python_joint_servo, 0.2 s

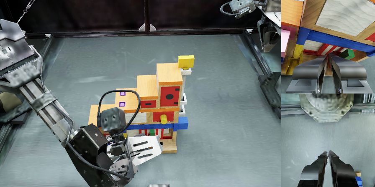R joints -1 -39 38 1 90 1, -2 -312 210, 0 0 -100, -100 2 0, 0. L joints -42 48 -18 52 93 -158, -177 20 45, 82 -28 -50, -4 -90 44, 0. Camera -562 8 586, 72 3 -70, 1 -100 -3
right.servo_j([-0.016, -0.685, 0.659, 0.011, 1.574, 0.017])
right.gripper.move(0.000)
left.servo_j([-0.730, 0.841, -0.320, 0.904, 1.616, -2.752])
left.gripper.move(0.000)

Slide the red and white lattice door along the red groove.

left.servo_j([-0.719, 0.879, -0.366, 0.912, 1.622, -2.731])
